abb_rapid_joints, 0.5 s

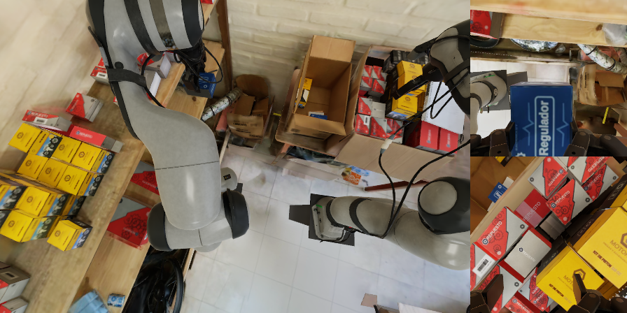R joints 4 -13 -17 -114 -2 101 -46, 477 -419 384, 1 3 -100, 56 -83 -2, 84. L joints 30 -35 -15 -108 -6 73 -70, 326 344 545, -2 5 -100, 100 -7 -2, 60. Camera -48 129 1054, 25 11 -96, 15 -99 -7
T_ROB_R: MoveAbsJ [4.4,-13.1,-16.9,-114.3,-2.4,100.9,-45.9], vmax, fine, tool0;
T_ROB_R: g_MoveTo 83.6;
T_ROB_L: MoveAbsJ [29.6,-34.7,-14.5,-107.5,-6.1,72.8,-70.3], vmax, fine, tool0;
T_ROB_L: g_MoveTo 60.0;

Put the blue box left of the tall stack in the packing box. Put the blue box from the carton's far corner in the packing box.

T_ROB_R: MoveAbsJ [2.2,-12.4,-16.7,-113.0,-3.8,100.1,-31.4], vmax, fine, tool0;
T_ROB_R: g_MoveTo 84.3;
T_ROB_L: MoveAbsJ [28.0,-36.2,-23.2,-110.8,-11.1,77.3,-79.8], vmax, fine, tool0;
T_ROB_L: g_MoveTo 60.2;
